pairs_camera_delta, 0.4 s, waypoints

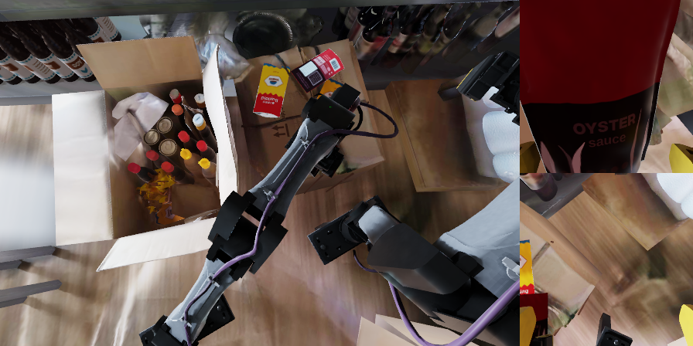R 385 -110 416, 27 -17 95, 81 57 -13, 93. L 137 -39 689, 9 24 97, 80 56 -21, 80. Camera 1026, -1 -23 -97

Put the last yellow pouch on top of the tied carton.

R: position x=+0 y=+0 z=+0 rotation rx=+0.0 ry=+0.0 rz=+0.0 | L: position x=+13 y=-6 z=+16 rotation rx=+1.6 ry=+1.9 rz=+1.1 grip=+1
